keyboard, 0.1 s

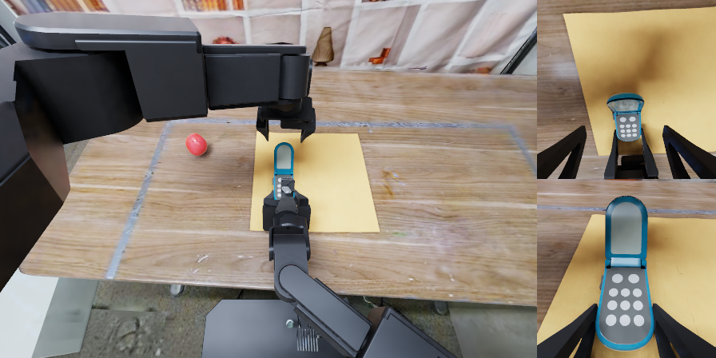R 33 526 266, 0 44 90, 100 -1 0, 52. L 31 429 369, 0 100 -1, 100 0 -7, 75. Base. Camera 545, -1 86 51, 100 1 0

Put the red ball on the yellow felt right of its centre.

R> x35
